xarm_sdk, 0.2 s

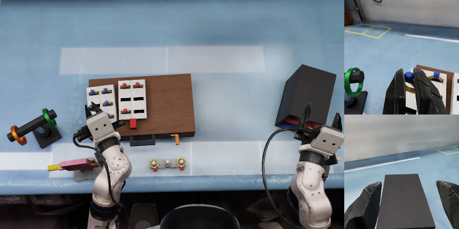R 302 -314 215, 93 -37 -9, -37 -93 1, 60. L 331 233 162, 85 47 -23, 47 -88 -5, 10. Camera 98 33 940, 27 0 -96, 0 -100 0
right.set_servo_cartesian([301.7, -313.7, 215.4, 174.2, -84.9, -15.8])
right.set_gripper_position(608)
left.set_servo_cartesian([331.2, 233.1, 162.1, -166.9, -76.1, 15.2])
left.set_gripper_position(104)

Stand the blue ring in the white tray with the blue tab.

right.set_servo_cartesian([301.6, -313.9, 215.4, 173.8, -84.9, -15.4])
right.set_gripper_position(611)
left.set_servo_cartesian([329.7, 234.7, 148.9, -175.3, -75.7, 27.8])
left.set_gripper_position(37)
